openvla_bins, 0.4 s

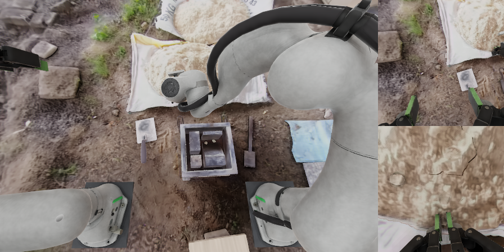R -30 -165 868, 11 -9 99, 97 -22 -12, 13. L -411 -152 387, 0 -15 99, 100 -2 -1, 84. Camera 806, 0 -36 -93

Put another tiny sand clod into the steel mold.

139 136 75 117 125 134 1 147 155 174 100 140 118 150
